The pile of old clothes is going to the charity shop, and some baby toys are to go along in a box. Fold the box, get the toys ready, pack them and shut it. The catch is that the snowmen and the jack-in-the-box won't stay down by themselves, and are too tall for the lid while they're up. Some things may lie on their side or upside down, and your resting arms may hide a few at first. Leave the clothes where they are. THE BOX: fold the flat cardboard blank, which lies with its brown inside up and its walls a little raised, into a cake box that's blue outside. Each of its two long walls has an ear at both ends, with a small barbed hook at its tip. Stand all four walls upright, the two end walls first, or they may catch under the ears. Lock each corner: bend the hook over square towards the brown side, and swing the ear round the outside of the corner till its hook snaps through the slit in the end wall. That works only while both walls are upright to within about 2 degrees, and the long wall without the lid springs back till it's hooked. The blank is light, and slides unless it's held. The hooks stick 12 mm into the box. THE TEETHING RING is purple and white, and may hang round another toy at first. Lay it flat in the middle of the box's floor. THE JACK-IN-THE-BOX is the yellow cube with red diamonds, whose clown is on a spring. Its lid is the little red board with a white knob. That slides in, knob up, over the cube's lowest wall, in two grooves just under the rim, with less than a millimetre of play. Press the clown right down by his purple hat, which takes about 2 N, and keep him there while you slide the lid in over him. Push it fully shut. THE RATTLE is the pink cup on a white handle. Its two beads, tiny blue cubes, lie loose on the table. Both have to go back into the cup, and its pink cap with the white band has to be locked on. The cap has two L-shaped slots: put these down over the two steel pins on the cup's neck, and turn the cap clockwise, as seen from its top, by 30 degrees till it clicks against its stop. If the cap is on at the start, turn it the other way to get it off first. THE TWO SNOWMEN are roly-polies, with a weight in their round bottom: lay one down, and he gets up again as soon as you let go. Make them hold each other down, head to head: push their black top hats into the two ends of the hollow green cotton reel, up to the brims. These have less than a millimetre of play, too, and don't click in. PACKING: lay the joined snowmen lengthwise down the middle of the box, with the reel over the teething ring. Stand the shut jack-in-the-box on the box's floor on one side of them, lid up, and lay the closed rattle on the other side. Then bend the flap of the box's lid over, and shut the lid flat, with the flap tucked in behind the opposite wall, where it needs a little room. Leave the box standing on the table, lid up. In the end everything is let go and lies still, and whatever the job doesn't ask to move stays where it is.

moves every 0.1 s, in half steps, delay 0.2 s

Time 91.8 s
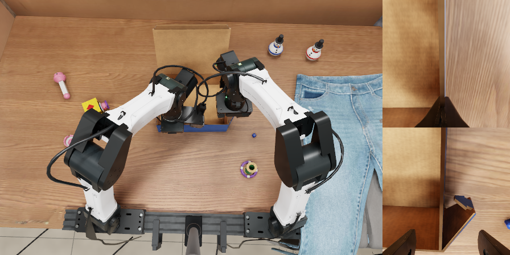C571 R528708331498600499600502503048 L484716323499600499501499400002

R508528493497504492500 L500518498494500500499
R507530491498504494500 L500518498494500500499
R506524494498504494500 L498518498494500500499
R505516492498504494500 L498518498494500500499
R506510494500504494500 L498518498494500500499
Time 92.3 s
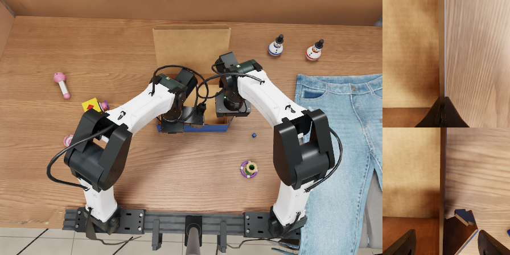C571 R528711331498600500600502502048 L484716323499600499501499400002

R506508496500504494500 L500518498494500500499
R506508494500504494500 L500518498494500500499
R506508496500504494500 L498518498494500500499
R506508496 L498518498494500500499
R504504498 L500518498494500500499
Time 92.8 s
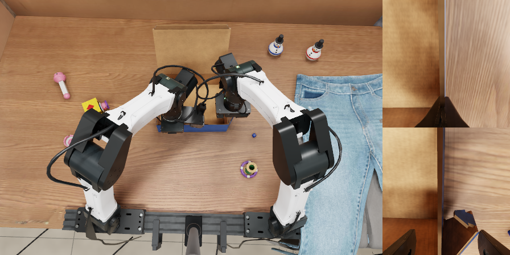C571 R528712331499600499600501502048 L484716323499600499501499400002

R502504498 L500518498494500500499
L498518498494500500499
L498518498494500500499
L500518498494500500499
L500518498494500500499
